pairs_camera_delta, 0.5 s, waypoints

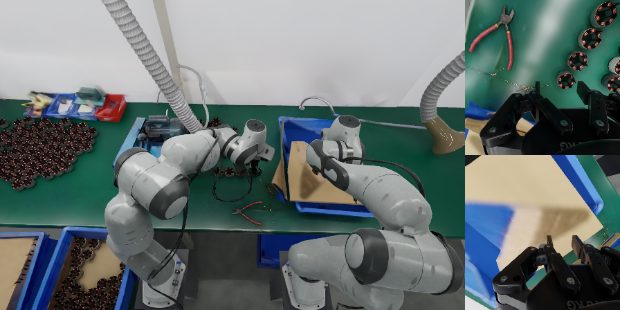R 382 65 1123, 0 52 85, -71 60 -37, 36. L 89 70 1213, 1 52 85, -41 -78 48, 63. Camera 1224, 0 -52 -85

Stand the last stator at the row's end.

done
